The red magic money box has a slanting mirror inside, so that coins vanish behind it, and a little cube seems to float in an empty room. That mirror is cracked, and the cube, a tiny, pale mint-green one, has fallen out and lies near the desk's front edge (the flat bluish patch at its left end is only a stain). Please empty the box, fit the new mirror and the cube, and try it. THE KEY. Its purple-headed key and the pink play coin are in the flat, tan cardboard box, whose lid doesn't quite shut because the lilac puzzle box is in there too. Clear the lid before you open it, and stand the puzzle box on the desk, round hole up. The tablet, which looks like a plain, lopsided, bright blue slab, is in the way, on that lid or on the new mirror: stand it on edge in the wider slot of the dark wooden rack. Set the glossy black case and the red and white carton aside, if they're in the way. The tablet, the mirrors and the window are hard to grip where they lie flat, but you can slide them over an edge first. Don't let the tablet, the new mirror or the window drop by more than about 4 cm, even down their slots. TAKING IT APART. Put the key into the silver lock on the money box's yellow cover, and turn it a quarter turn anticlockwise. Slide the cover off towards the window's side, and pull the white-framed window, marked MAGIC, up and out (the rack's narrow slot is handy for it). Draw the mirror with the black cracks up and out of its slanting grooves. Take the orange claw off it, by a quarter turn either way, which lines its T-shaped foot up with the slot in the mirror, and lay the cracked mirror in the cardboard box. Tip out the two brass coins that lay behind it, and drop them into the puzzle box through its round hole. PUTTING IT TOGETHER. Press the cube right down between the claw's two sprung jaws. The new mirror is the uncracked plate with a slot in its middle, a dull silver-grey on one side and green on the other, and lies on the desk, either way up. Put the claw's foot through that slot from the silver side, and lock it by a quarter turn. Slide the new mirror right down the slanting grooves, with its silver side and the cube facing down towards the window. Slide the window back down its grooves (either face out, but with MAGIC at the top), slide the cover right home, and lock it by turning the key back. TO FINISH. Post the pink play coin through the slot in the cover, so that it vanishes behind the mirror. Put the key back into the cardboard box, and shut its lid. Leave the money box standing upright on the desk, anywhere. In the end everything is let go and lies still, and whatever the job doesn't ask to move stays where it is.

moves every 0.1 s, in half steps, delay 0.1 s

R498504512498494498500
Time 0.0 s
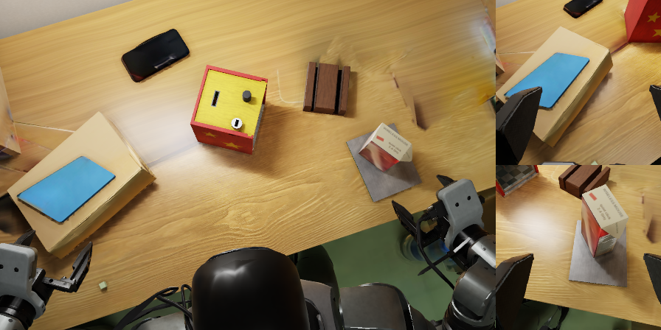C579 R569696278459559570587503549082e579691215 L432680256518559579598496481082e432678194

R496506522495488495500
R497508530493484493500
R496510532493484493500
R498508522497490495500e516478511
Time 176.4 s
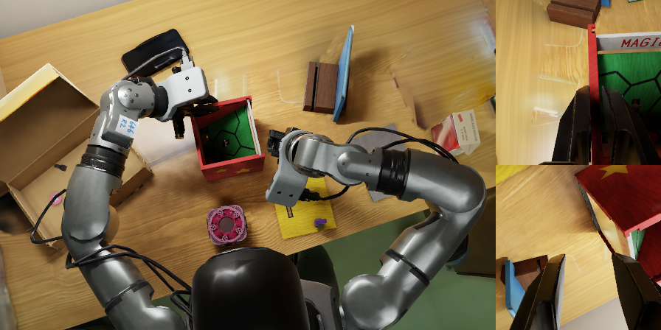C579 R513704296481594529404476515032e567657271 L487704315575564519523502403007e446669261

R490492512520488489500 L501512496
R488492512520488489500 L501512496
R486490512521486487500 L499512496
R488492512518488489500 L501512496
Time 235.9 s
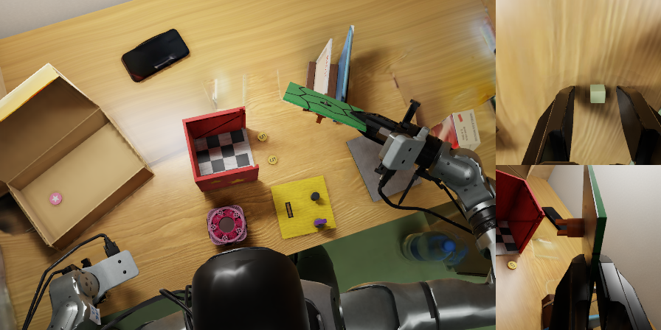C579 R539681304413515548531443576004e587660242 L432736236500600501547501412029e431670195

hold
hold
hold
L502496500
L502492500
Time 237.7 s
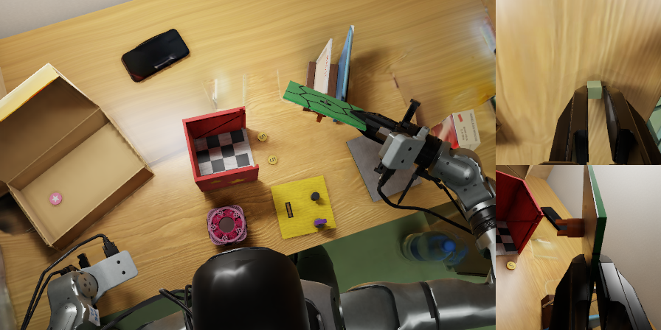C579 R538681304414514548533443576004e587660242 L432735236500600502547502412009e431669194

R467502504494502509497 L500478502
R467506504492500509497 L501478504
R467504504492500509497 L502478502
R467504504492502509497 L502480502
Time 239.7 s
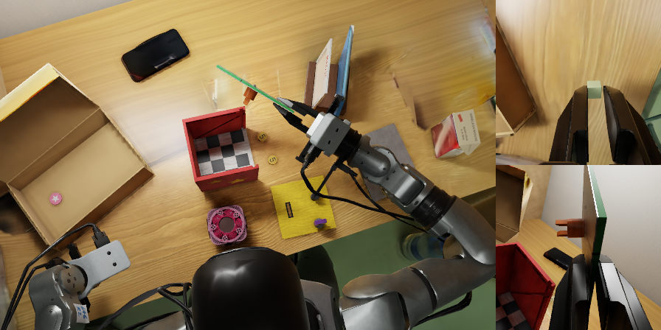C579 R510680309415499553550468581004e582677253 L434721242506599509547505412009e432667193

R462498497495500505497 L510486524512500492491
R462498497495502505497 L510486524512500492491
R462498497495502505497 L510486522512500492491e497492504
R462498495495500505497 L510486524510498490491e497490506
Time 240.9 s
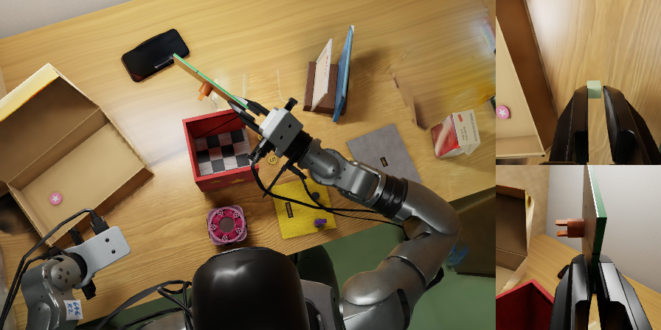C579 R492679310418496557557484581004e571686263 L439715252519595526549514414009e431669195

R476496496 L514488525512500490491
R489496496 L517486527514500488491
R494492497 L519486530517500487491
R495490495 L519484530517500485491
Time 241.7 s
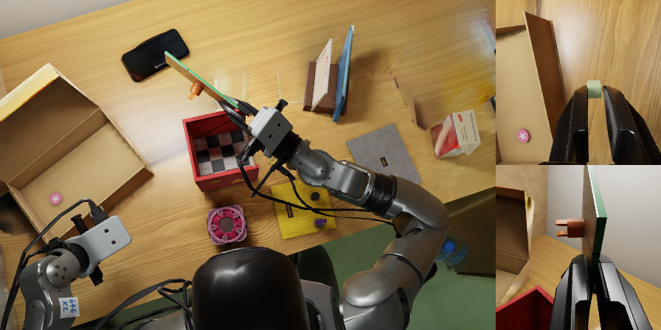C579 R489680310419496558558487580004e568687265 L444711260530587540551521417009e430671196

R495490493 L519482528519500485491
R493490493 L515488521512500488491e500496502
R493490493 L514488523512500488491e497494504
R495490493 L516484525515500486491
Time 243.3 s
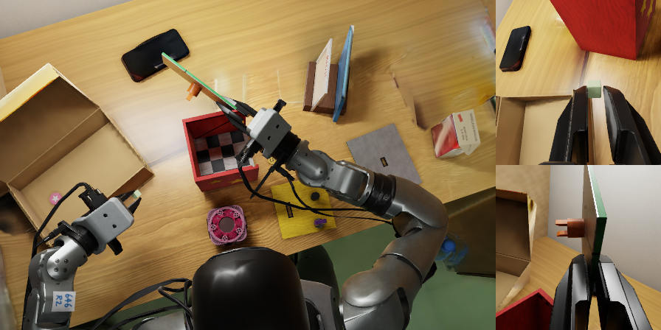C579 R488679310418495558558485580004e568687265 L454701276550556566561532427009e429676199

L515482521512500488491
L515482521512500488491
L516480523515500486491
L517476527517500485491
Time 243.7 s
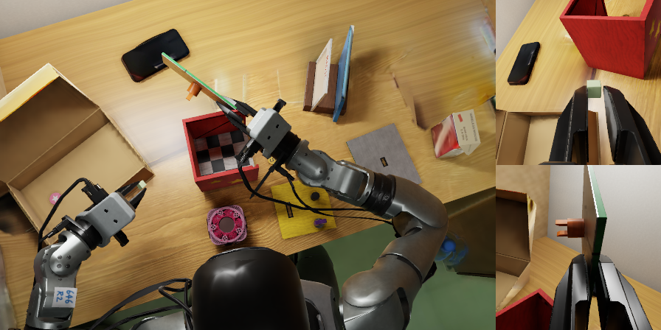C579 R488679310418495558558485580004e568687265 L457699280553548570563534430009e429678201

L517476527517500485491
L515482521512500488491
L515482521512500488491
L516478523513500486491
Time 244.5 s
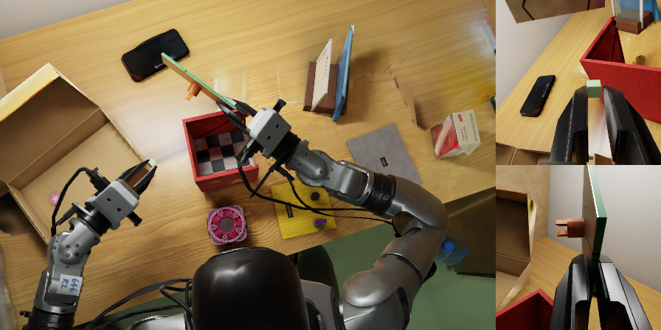C579 R488679310418495557558485580004e568687265 L462693287558529577568535436009e428681206

L516478523513498486491
L518474526515500484491
L518476526515500484491
L515480521513500486491
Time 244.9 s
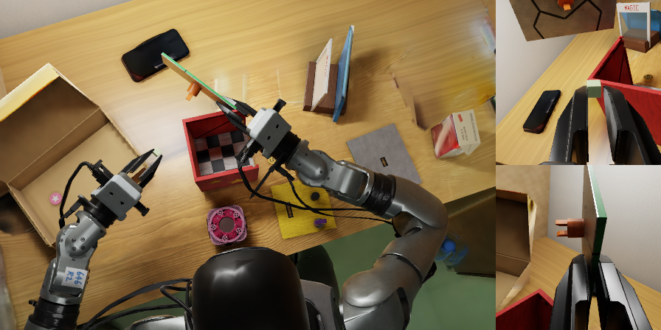C579 R488679310418495557558485580004e568687265 L464690292559517579572534439009e428684209

L515480519512498488491
L515476521512498488491
L518472524515498486491
L516474523515500486491
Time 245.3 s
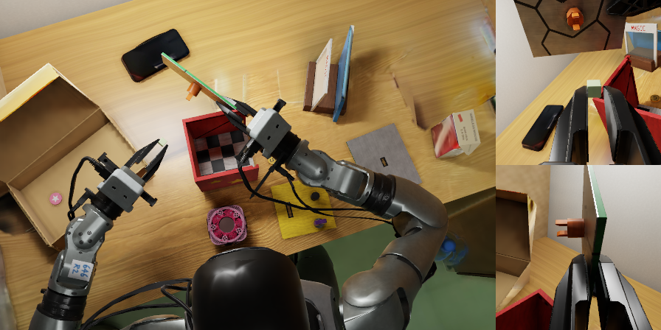C579 R488679310418495557558485580004e568687265 L467687295559508580575532442009e429688212

L516478523512500488491
L510484514509500494491
L510484512509500494491
L510480514509500494491
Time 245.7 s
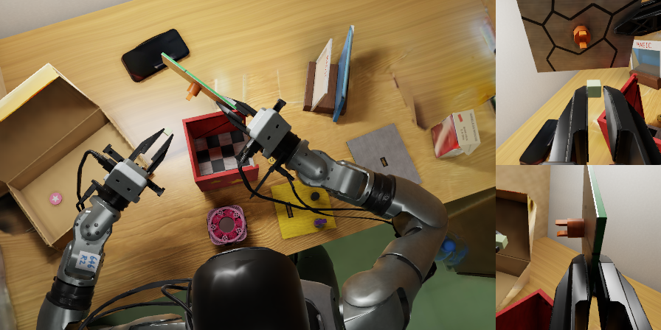C579 R488679310418495557558485580004e568687265 L469685298559500581577530444009e430691216

L511476516512500492491
L512478514510500492491
L510480512509500494491
L510480512509500494491
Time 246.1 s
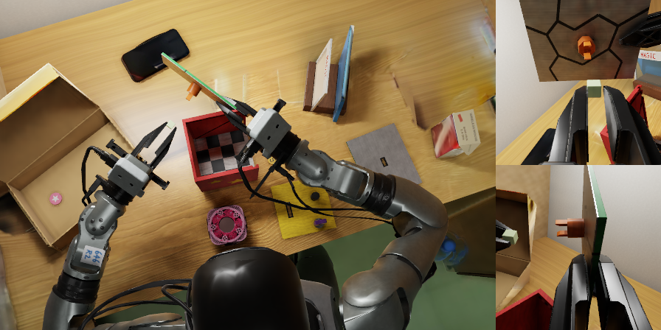C579 R488679310418495557558485580004e568687265 L470683300558494581579528446009e431694219

L510480510509500494491
L508480510509500495491
L509480508509500495491
L507480507509500495491
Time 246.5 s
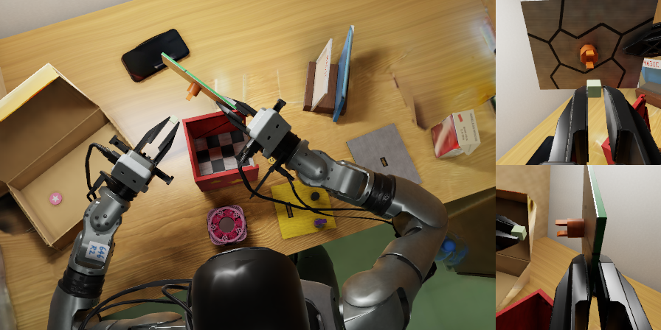C579 R488679310418495557558485580004e568687265 L472681302557490581580527447009e432695221

L507482505509500497491
L507484505506500499491
L507486507
L509486508
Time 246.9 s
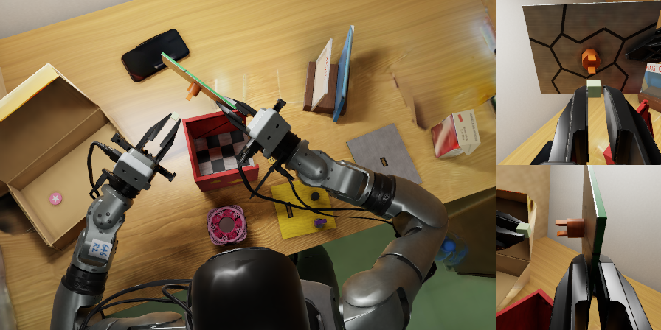C579 R488679310418495557558485580004e568687265 L472681303557488582581527448009e433696222

L509488508
L509488508
L509486508
L507486507
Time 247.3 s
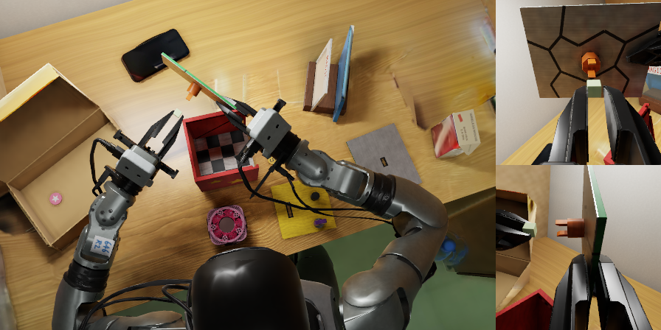C579 R488679310418495557558485580004e568687265 L473680304557487581581527448009e433697223

L507488507
L508488510
L509488508
L507488505
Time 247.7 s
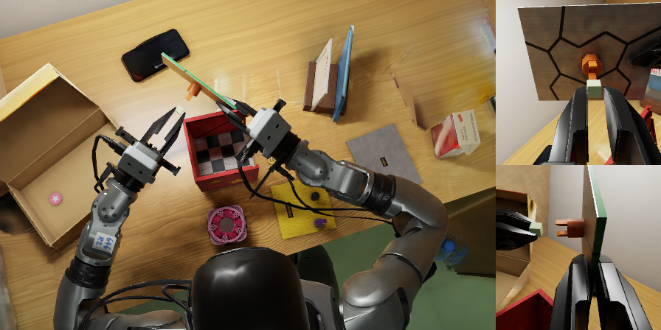C579 R488679310418495557558485580004e568687265 L474680306557488581581527448009e434697225

L504488503
L504486503
L504486501
L504486501
L504486501
L504486501
L504486501
L504486501
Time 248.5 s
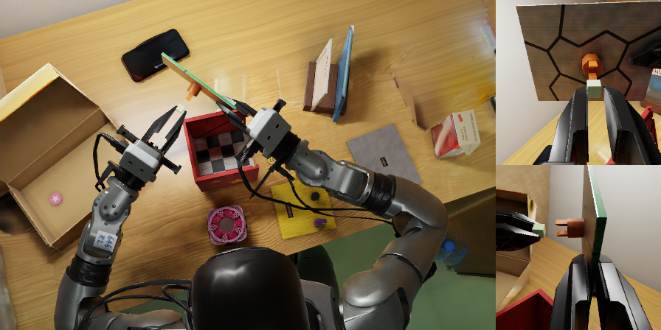C579 R488679310418495557558485580004e568687265 L474680306556488582581527448009e434697225

L504490501
L502494498
L502496498
L502496498
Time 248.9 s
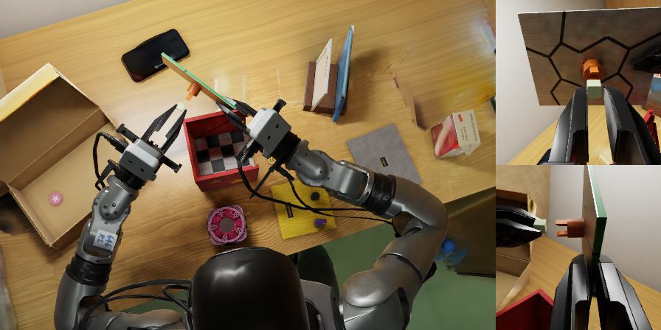C579 R488679310418495557557485580004e568687265 L475679306557487581581528448009e434697226

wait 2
L504498503
L505500505
L505500507
L503502507
L503500507
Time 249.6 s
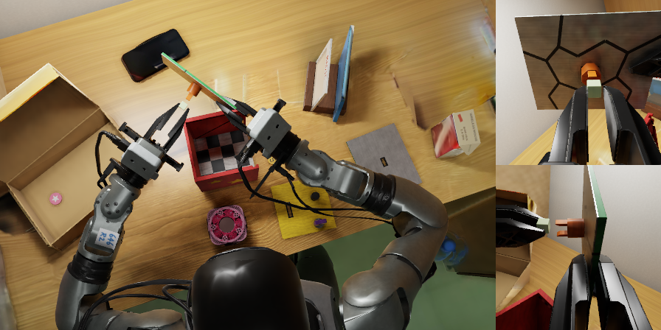C579 R488679310418495557557485580004e568687265 L476679307557486581581528448009e434697227

L503500507
L501502506
L499502504
hold
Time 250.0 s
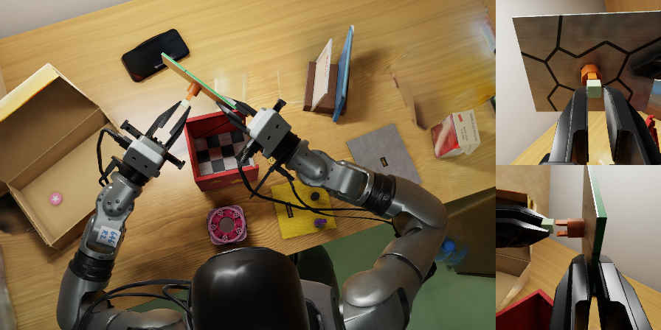C579 R488679310418495557557485580004e568687265 L476679308557486581581528448009e434697228

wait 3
L500500502
hold
hold
L502500502
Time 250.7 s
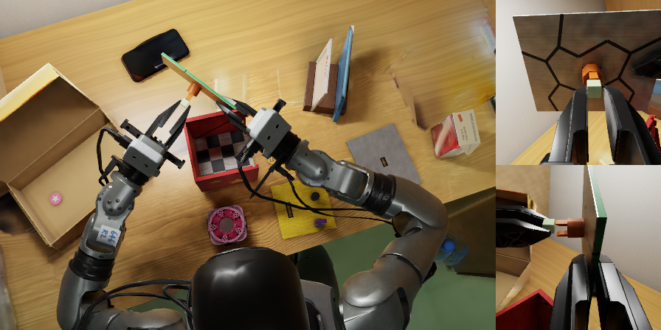C579 R488679310418495557557485580004e568687265 L476679308557486581581528448009e435697228

hold
L502500502
L502500502
L502500502
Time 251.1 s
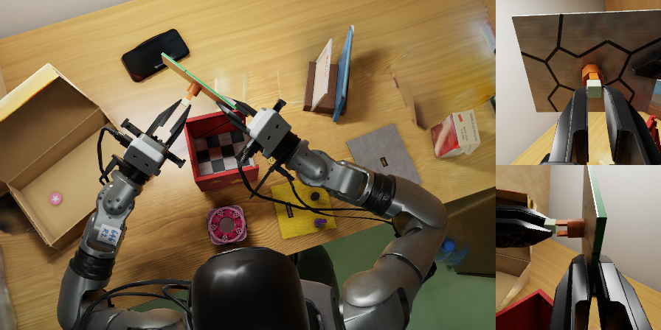C579 R488679310418495557557485580004e568687265 L476679308557486581581528448009e435697228

L502500502
L502500502
L501500504
L503500507
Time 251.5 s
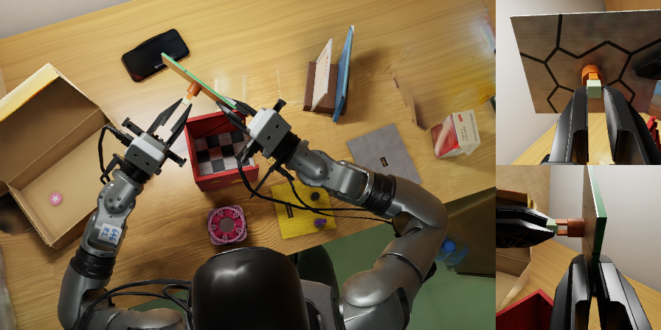C579 R488679310418495557557485580004e568687265 L477679309557486581581528448009e435697229

L505498509
L505498505
L505498507
L507498507
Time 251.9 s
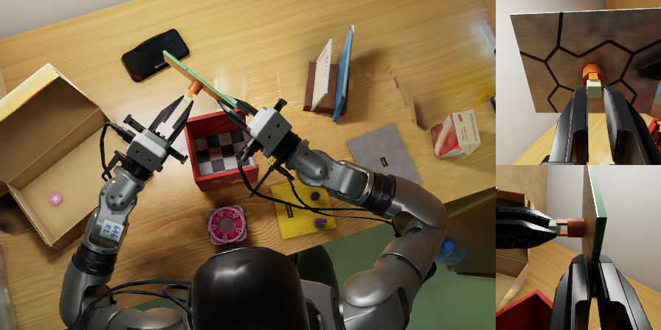C579 R489679310419495558558485580004e568687265 L477678310557486581581528448009e435697231

L505498507
L505498507
L507498507
L505498507
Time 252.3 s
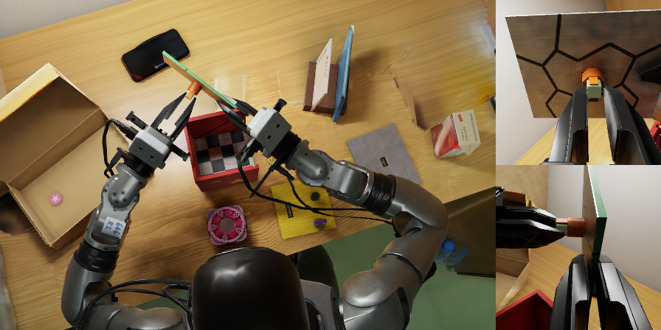C579 R489679310419495558559485580004e568687265 L478678311557486581581528448009e436698232

L505498507
R497500495 L507498507
R497500493 L505498507
R495500493 L503498505
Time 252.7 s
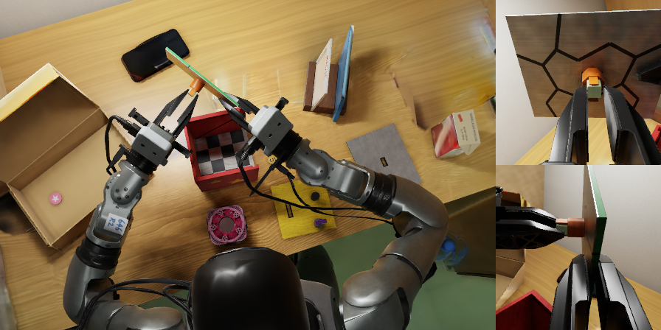C579 R490679311420495560560485578004e568687265 L479678312557487581581528448009e436698233

R494500491
R494500491498494502497
R494500491498494502497
R494500491
R494500491
R494500491
R494500491
R494502491
R494502491
R494502491
R494502491 L497498493502500500491
R494502491 L496498489
R494502491 L494498487
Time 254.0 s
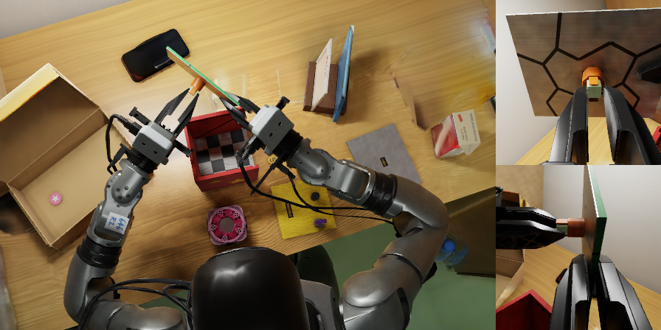C579 R489679311420495560560485579004e568687265 L479678312557487581581528448009e436698233

R495500493 L497496491504500501518
R497500495 L499496496504500501518
L499496496502500500513
R506500509
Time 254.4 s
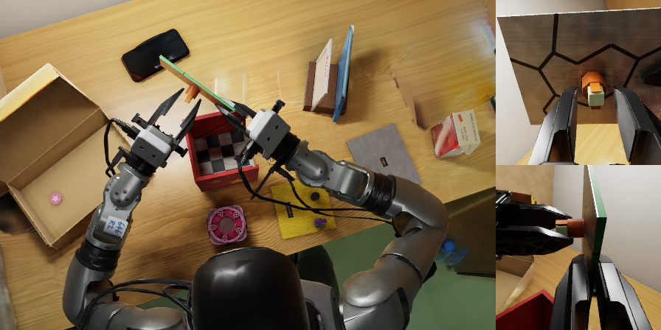C579 R487679308417495555555485582004e568687265 L478678311557486581581529449025e436698232

R508500512500508500497
R508500512500508500497
R510500512500508500497
R508500512500506500497 L501498504
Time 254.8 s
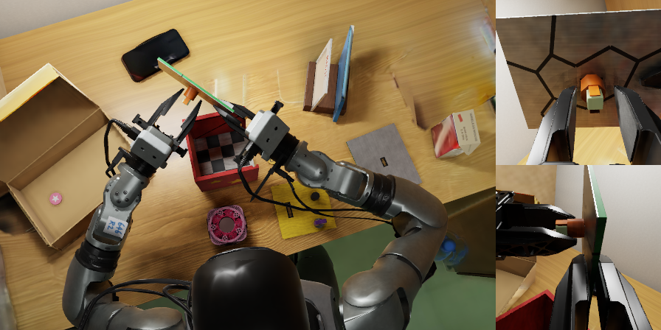C579 R487679308417495555555486582004e568687265 L479678311557486581581529449026e436698232

R510500512500506500497 L505498507
R510500512500506500497 L506498511
R510500514500508500497 L508502512
R510500514500508498497 L506502509
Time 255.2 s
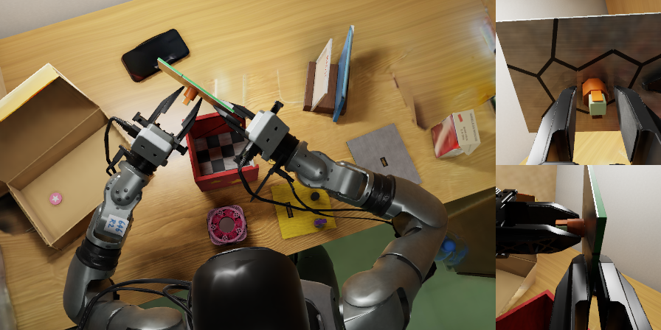C579 R487679308417495555555486582004e568687265 L479677312557485581581529449026e436698233

R510502514500508498497 L505502507
R510502514500506498497 L504502503
R510500512500506500497 L504502503500500500474
R510500514500508500497 L504500503500502500474
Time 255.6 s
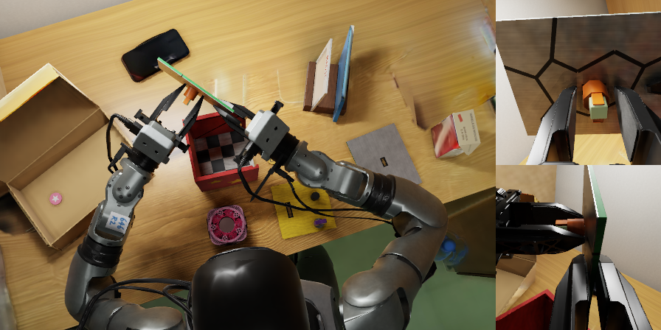C579 R487679308417495555555486582004e568687265 L479677313556486581581529449017e437698234

R510500514502508500497 L502500500500502500483
R510500512500508500497 L502500500500502500483
R508500512500506500497 L502500500500500500483
R508500512500506500497
